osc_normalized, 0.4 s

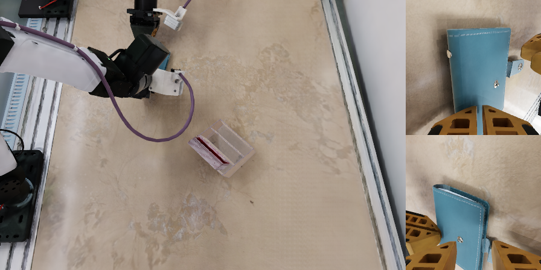R 268 -5 35, 13 67 -73, -17 -71 -69, 27. L 251 83 31, -11 -67 -73, -15 -72 68, 0. Camera 382 -537 753, 2 44 -90, 100 -3 1

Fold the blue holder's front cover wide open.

[0.000, -0.001, -0.014, 0.003, 0.002, -0.014, 0.45, 0.000, 0.000, 0.000, 0.000, 0.000, 0.000, 1.00]
